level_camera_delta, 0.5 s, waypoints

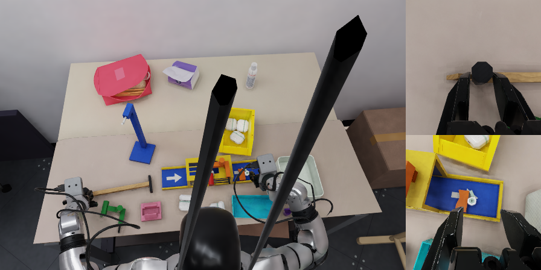R 190 908 372, -16 77 62, 97 0 24, 41. L -392 955 314, -13 71 69, 98 -1 20, 24. Camera 1004, 0 87 49, 100 -1 0

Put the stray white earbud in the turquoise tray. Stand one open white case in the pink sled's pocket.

R498518508486464487496 L505480485501501501514
